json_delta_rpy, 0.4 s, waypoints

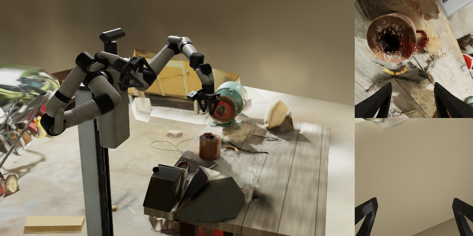R 277 -261 423, 93 0 -38, 13 94 31, 89. L 439 57 206, 2 0 -100, -84 55 -1, 51. Camera 895 -1664 819, -31 89 -34, 94 33 0

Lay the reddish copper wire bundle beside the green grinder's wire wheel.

{"left": {"position": {"x": 6.2, "y": -8.8, "z": -39.4}, "rotation": {"roll": -0.4, "pitch": 1.9, "yaw": 0.8}, "grip": 0.53}}
